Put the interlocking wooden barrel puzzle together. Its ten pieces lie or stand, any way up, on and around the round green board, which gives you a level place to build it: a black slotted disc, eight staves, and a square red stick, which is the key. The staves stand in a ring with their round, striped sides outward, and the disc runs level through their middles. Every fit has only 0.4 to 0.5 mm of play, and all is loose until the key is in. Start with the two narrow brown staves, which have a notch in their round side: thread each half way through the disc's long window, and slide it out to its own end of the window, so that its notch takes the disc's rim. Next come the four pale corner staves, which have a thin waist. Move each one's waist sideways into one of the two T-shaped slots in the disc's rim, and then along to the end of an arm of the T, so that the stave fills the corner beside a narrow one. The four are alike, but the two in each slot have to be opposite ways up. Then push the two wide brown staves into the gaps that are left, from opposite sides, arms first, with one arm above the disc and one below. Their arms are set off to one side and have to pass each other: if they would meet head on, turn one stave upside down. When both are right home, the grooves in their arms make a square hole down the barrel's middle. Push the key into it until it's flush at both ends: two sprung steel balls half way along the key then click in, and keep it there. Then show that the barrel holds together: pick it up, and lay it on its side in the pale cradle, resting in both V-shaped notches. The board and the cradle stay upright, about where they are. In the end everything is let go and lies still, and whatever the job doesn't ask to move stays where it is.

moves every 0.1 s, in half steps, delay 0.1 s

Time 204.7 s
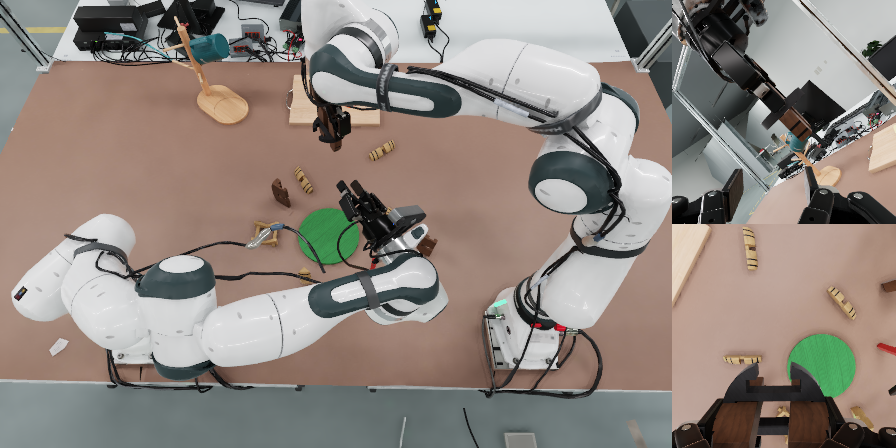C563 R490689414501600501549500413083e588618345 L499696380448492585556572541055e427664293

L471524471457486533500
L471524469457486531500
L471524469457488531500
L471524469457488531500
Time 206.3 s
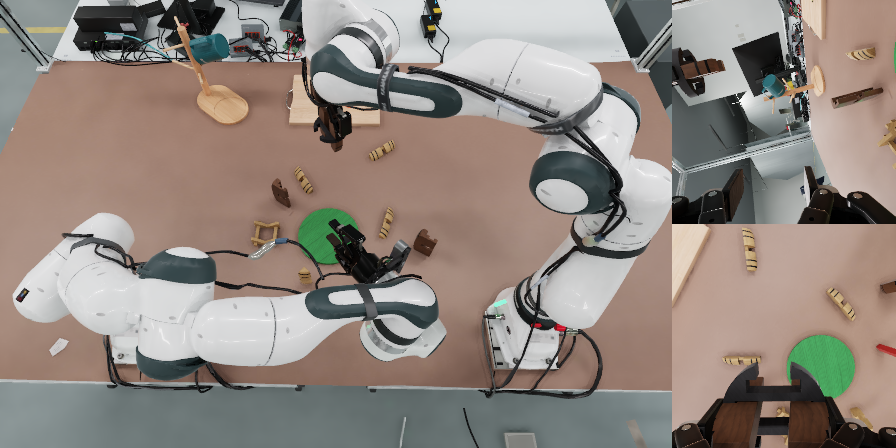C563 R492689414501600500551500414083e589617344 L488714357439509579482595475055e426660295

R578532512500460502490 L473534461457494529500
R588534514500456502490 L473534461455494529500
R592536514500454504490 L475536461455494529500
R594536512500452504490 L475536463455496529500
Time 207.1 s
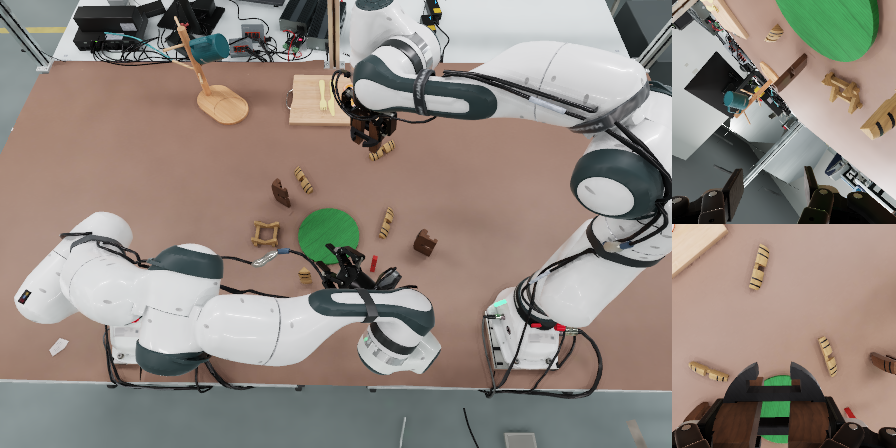C563 R517699418502600499582498442083e602611338 L483729347436518574452566442055e427660297

R586534512502454506490 L481546466457498529500
R586534512502454506490 L483548468457498529500
R586532512502454504490 L485554470457500529500
R588532512502452504490 L487558472457500529500
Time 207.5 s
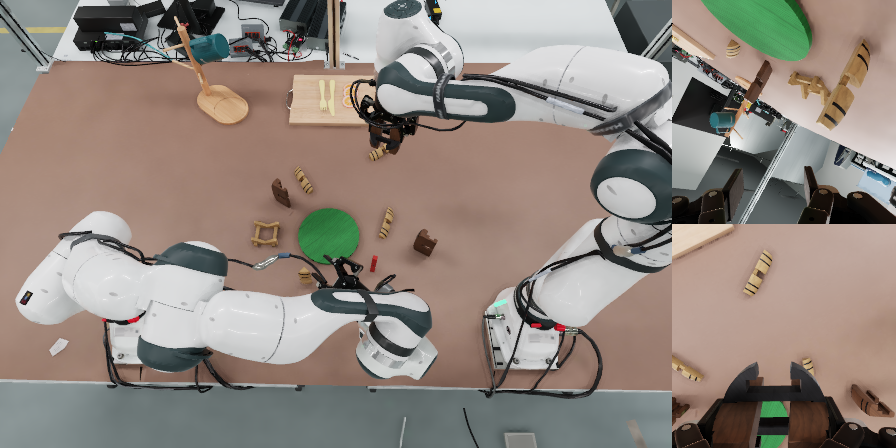C563 R530705420502600499592498462083e608609335 L481737342434522571441544432055e429662298

R584530512502454504490 L491562474457502527500
R576526512502458504490 L495560478461502523500
R560520510504466504490 L500550482466502517500
R548514511504470504490 L502542484470500513500
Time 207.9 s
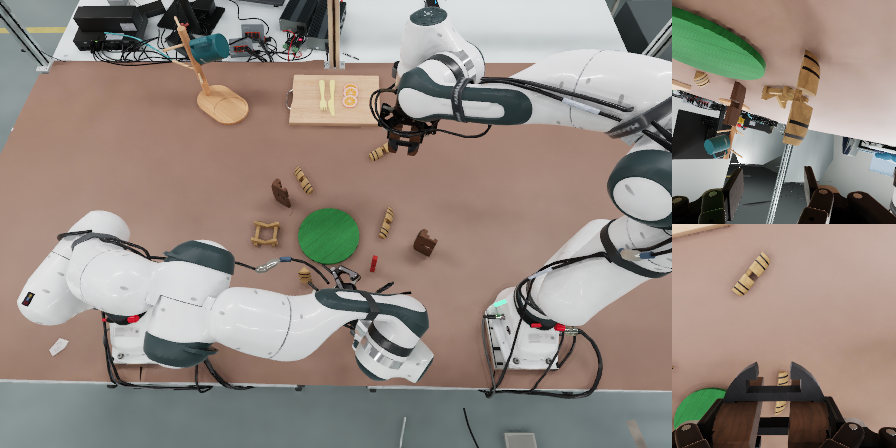C563 R542710421502600498598498481083e613608332 L479746340432525569434521428055e430664300

R538510511504474504490 L504534486474500509500
R534508511504476504490 L506528486476498507500
R530504511504480504490 L506524488480498507500
R526504511504482504490 L504520488482498504500
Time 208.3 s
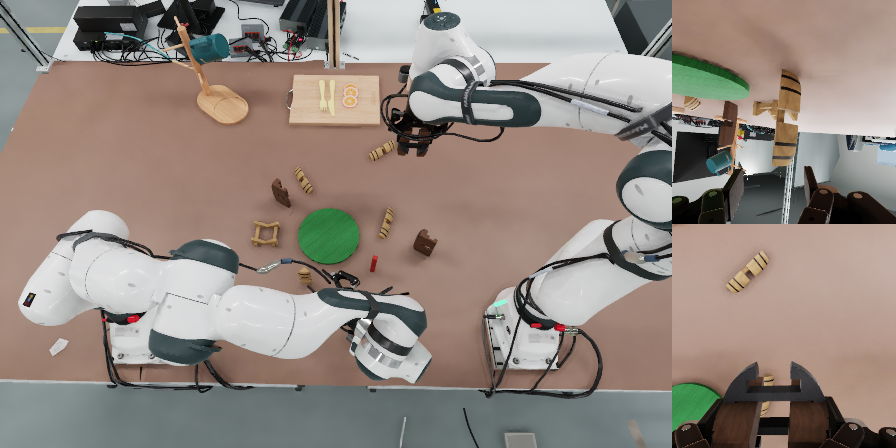C563 R547712421501600498600499491083e615608331 L478750338432527568432510427055e431666301

R520500511504486502490 L504516490486496502500
R518500512504486502490 L504516490486496502500
R518500514504486502490 L504514490486496502500
R520500513504486504490 L506516490486498502500
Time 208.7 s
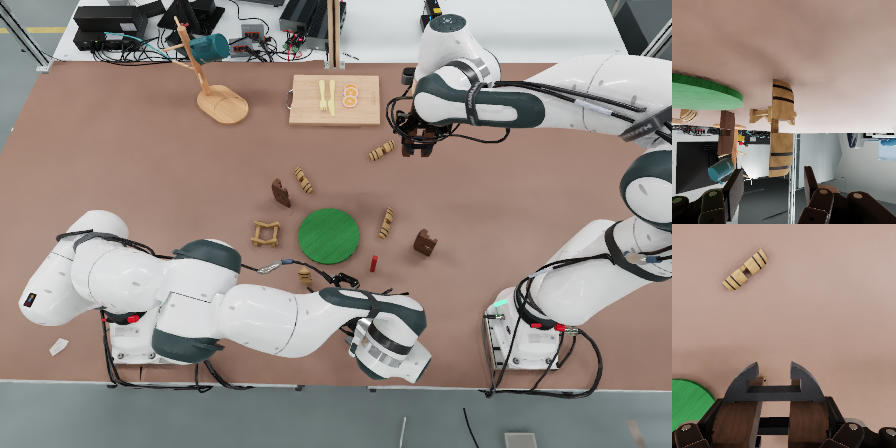C563 R550713421502600498600498496083e616608331 L478753338431527567431504428055e432667302

R518500514504488504490 L506512490488496500500
R514496512504492504490 L506508490490496498500
R508494510504494502490 L506504490492496496500
R504492510504494502490 L506502492494496496500
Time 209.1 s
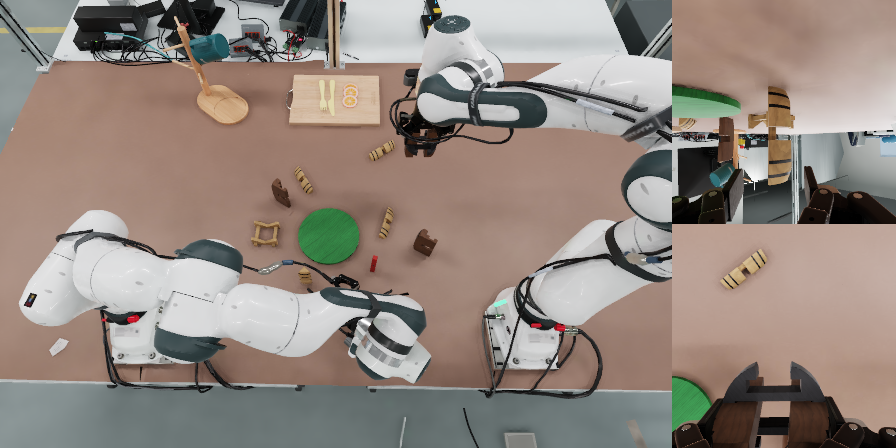C563 R552714422501600498600499499083e617608330 L478754338431528567431500428055e432668302

R502492510504494502490 L506500492494496496500
R502492510504494502490 L504500492494496496500
R502494508504496502490 L504498494496496496500
R502496506 L502496496498496496500
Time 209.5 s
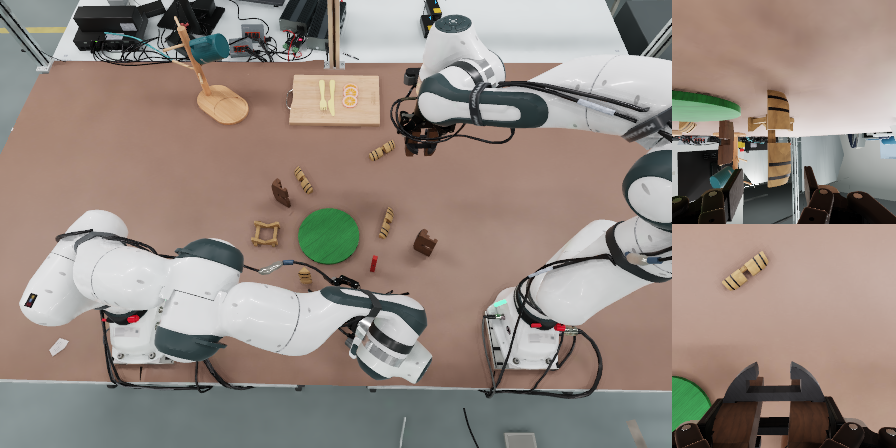C563 R552714423501600499600499501083e617608330 L479755337431529566431499428055e432668303

L498496498
L496494496
L494494496
L494494496
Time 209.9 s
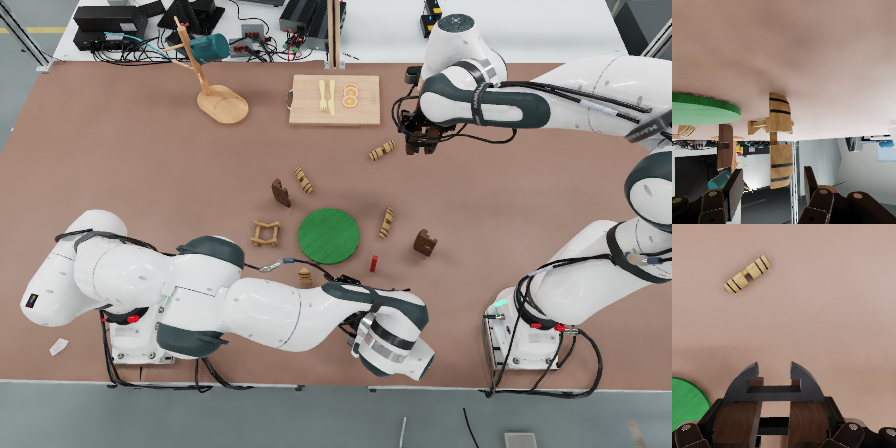C563 R552713423500600500600500502083e617608330 L479755337430531565432499427055e433668304

L494494498
L494494500
L494496500
L494496500
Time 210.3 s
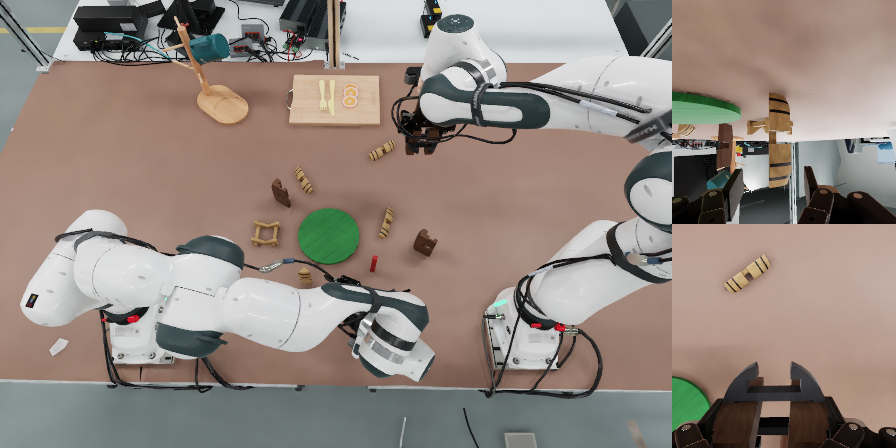C563 R552713423500600500600500502083e617608329 L479755337431532565432500427055e433668304

L494496502
L494498500
hold
hold
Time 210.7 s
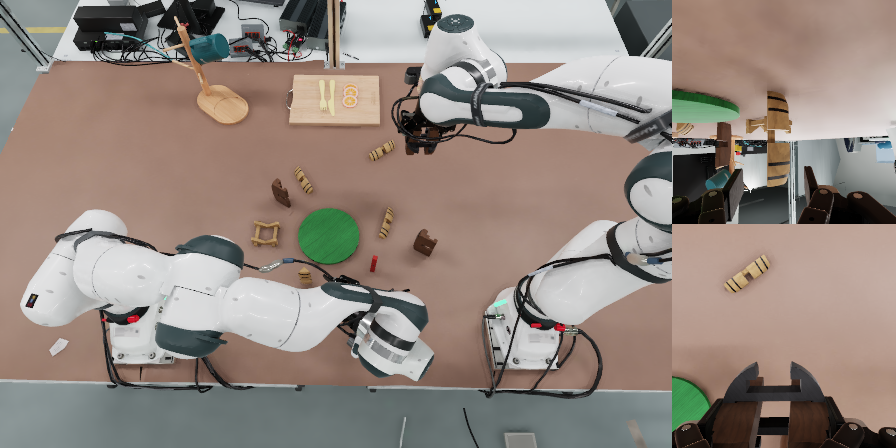C563 R552713423500600500600500502083e617608329 L478754337430531564432500426055e433667304

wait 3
L500500500
L500500502
L496502506
L494504508
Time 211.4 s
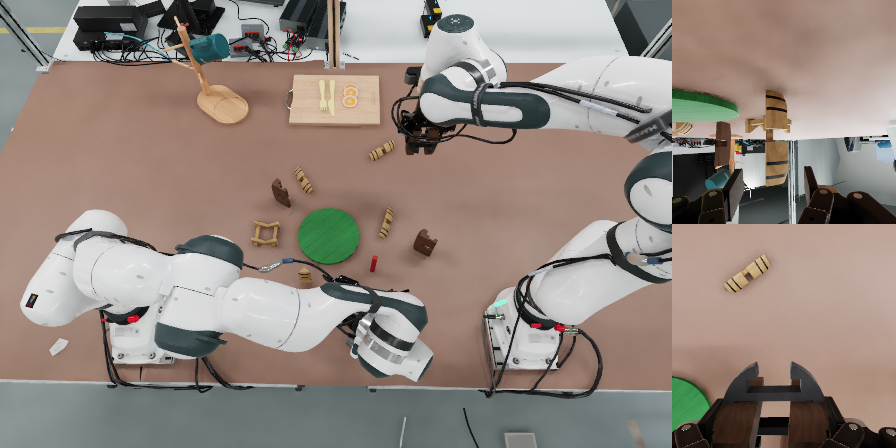C563 R552713423500600500600500502083e617608329 L478754337430531565432500427055e432667304

L492506510
L490506512
L492508514
L492510516
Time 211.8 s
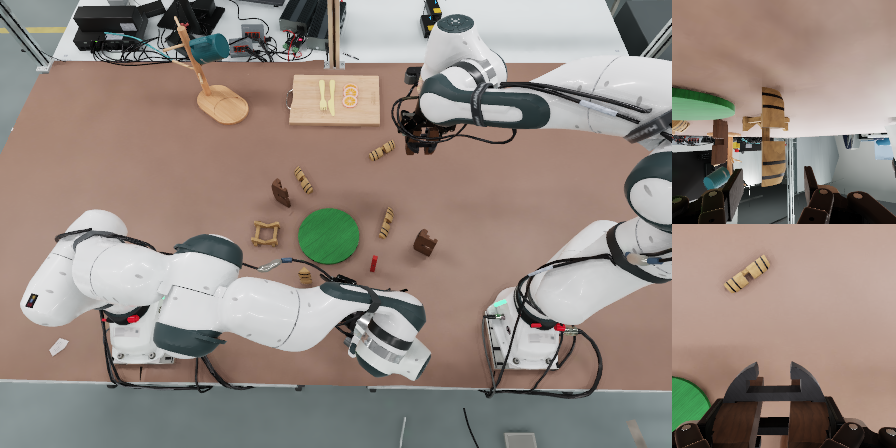C563 R552713423500600500600500502083e617608329 L476754337429529564433500426055e432666304

L494512516
L494514518
L496514518
L497514520
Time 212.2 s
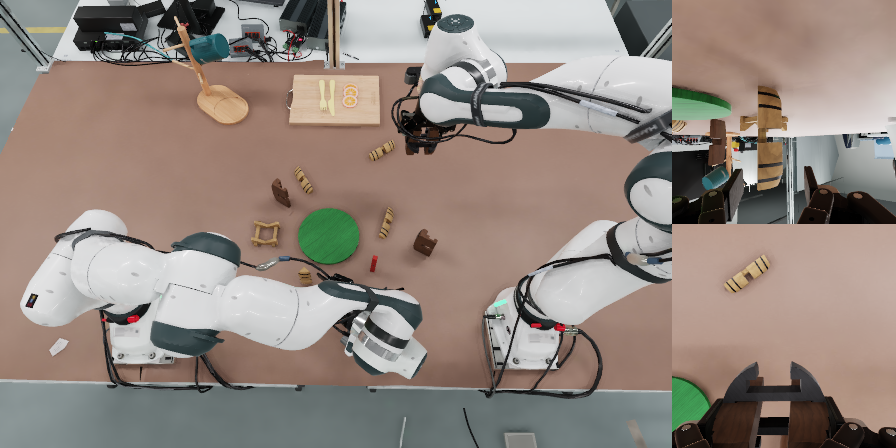C563 R552713423500600500600500502083e617608329 L474755338429529565433500426055e432664304

L497514520
L497514522
L497512522496504496500
L497512522
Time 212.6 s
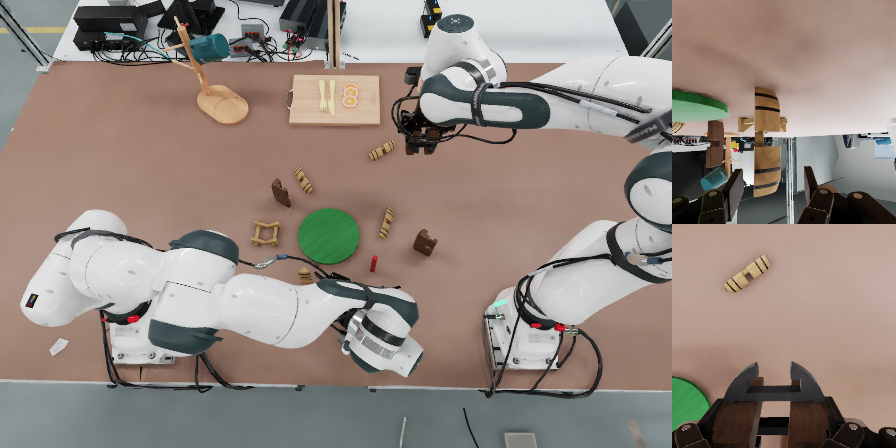C563 R552713423500600500600500502083e617608329 L472756339429529564433500426055e431663305

L497512522
L499510522
L499512522
L499512524
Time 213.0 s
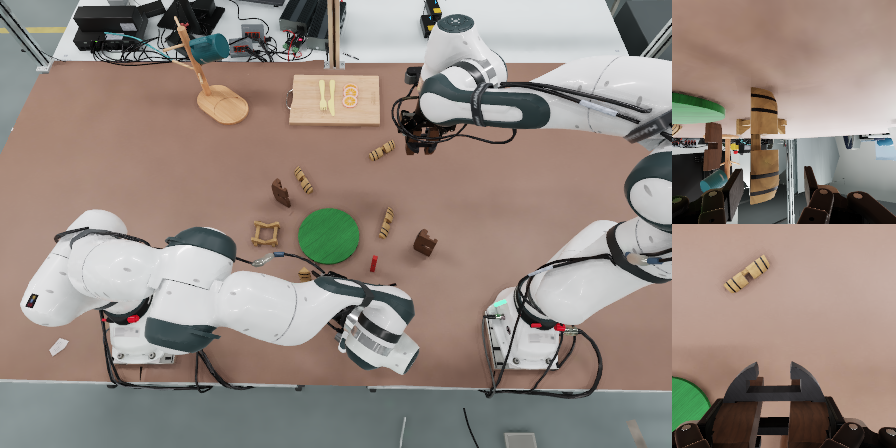C563 R552713423500600500600500502083e617608330 L471756340429530564432499426055e431661305

L501512524
L501512524
L503510522
L505510520500506496500
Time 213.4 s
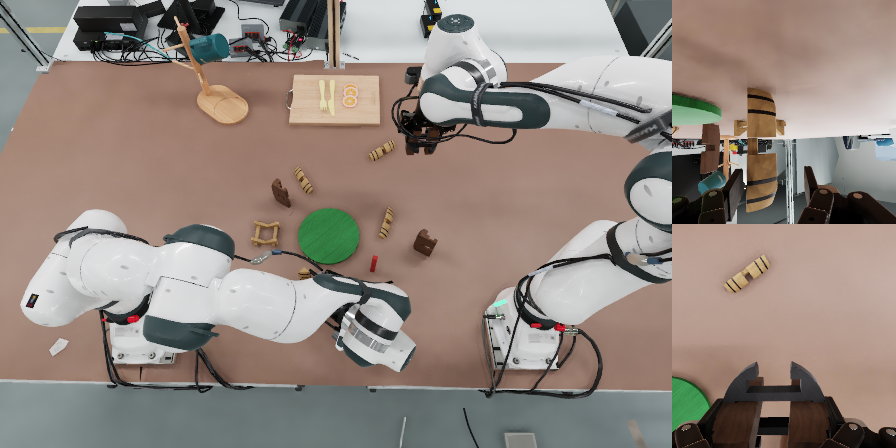C563 R552713423500600500600500502083e617608330 L468757342429530564433499426055e430659306

L508508518500506496500
L512506516500506498500
L514506516500506498500
L514506516500506498500
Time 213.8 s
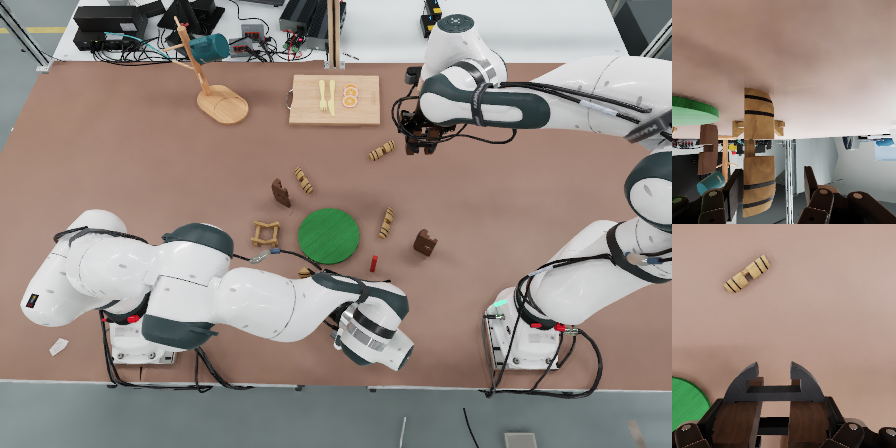C563 R552713423500600500600500502083e617608330 L468758342429530564433499426055e430659306

L514506516500506498500
L514506514
L510504510
L506504506
L502502502
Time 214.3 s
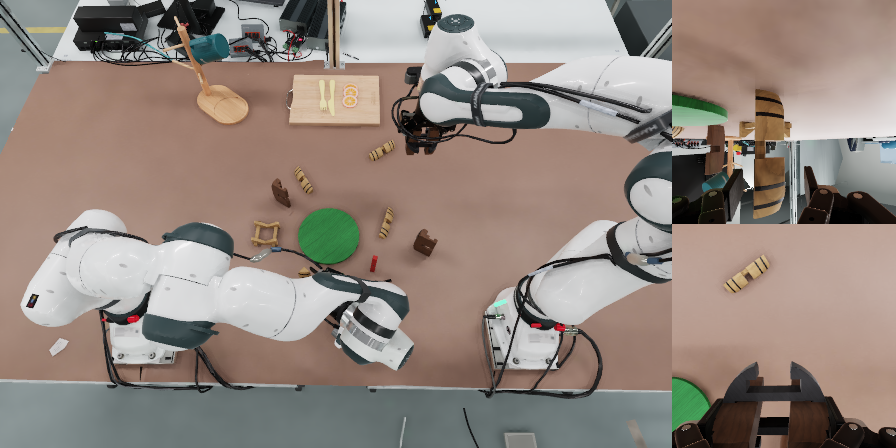C563 R552713423500600500600500502083e617608330 L469758344431530566431501427055e430659306

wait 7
L502500502
hold
hold
L500500502498500500460
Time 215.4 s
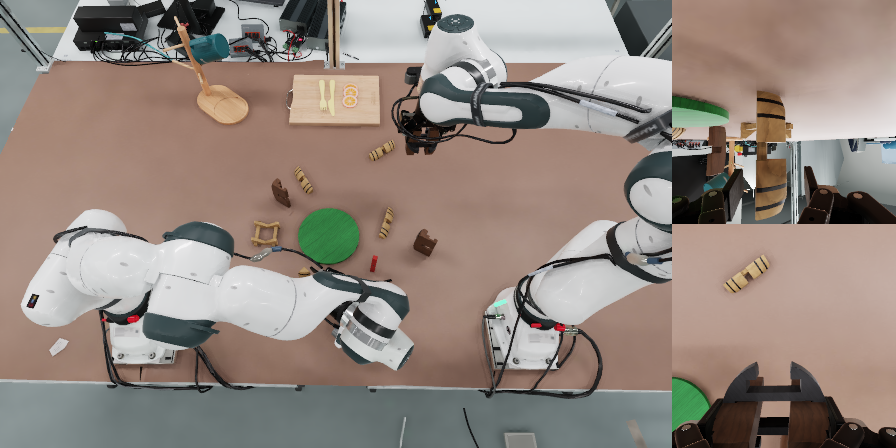C563 R552713423500600500600500501083e617608330 L470758344431530566431500428055e430659307

L500500500498500500460
L500500500500500500460
L500500500500500500464
L500500500500500500476
